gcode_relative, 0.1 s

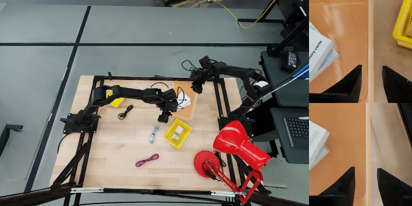R 287 -241 65, 8 41 -91, 96 -28 -4, 21. L 73 -84 63, -11 -53 -84, -96 28 -5, 21. Camera -262 14 928, 42 1 -91, 2 -100 0

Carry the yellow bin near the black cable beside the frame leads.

T1 G91 G1 X-0.5 Y-0.7 Z6.7 A0.0 B0.0 C0.0 S22.2
T2 G91 G1 X0.1 Y1.2 Z6.6 A0.0 B0.0 C0.0 S21.9
